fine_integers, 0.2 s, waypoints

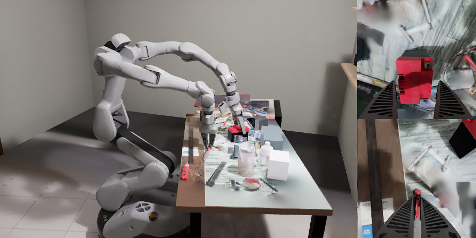R 546 7 18, -3 26 -97, 99 13 0, 14. L 691 210 71, 26 17 -95, -56 83 0, 103. Camera 972 -1666 815, -32 88 -34, 94 34 0
54591,720,1824,-19308,-22116,-2584,1404,69145,21036,7102,-8281,27135,1252,10344

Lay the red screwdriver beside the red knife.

54581,667,2180,-19338,-22110,-2578,0,69084,21122,7328,-8303,27134,1288,10443
